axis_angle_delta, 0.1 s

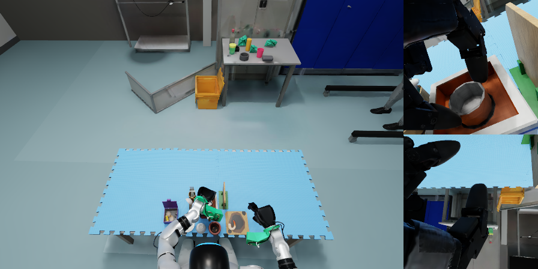R 276 -216 188, 46 25 -85, 74 42 52, 40, tips -4 58 135, -5 106 134, -43 38 56. L 361 -3 105, 7 6 -100, -75 67 -1, 39, tips 9 -63 134, 7 -108 136, -38 -38 67. Camera -45 6 1182, 64 2 -77, -1 -100 -3

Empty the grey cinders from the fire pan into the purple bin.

right position: 0.0 0.0 0.0; gripper: 4.5; thumb: 0.0 0.0 0.0; index: 0.0 -0.1 0.0
left position: 0.0 0.0 -0.2; rotation: -0.13 0.59 -0.80 0.3; gripper: 0.0; thumb: 0.0 0.0 0.0; index: 0.0 -0.1 0.0
